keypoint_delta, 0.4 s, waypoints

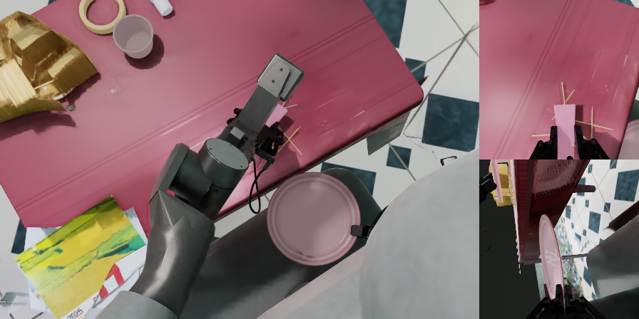R 194 1061 85, -94 31 16, 30 95 -6, 2. L 43 975 250, 33 82 46, 81 0 -58, 22. Camera 1017, 0 98 19, 100 0 0

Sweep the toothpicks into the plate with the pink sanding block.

R500500500501505500499496500 L531500499488499510506500495
